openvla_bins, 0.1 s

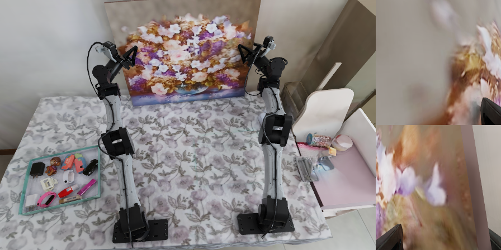R 256 -362 934, -68 -73 7, 62 -51 59, 66. L -254 -342 891, 57 -82 6, 77 50 -40, 70. Camera 861, -2 -56 -83

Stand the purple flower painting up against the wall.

128 128 127 128 128 128 168 129 129 131 126 129 129 182
